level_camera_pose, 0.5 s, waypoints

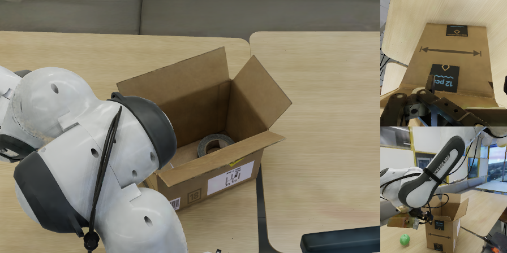R -250 996 650, 52 85 9, -41 16 90, 89. Camera 1300, 0 82 57, 100 0 0
R437749413552585509459516590089

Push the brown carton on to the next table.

R454798418567572517459517589089
